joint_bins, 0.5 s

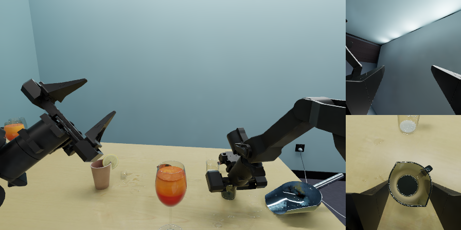R joints 15 102 58 -10 0 1, 418 -193 33, 56 15 -81, 25 -97 -1, 58. L joints -28 38 16 59 21 -136, 184 135 368, 49 -67 57, 13 70 71, 86. Camera -176 -57 413, 97 10 -20, 10 -100 0

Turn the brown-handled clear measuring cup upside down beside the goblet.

128 86 122 92 128 128 254 128 128 128 128 128 128 255
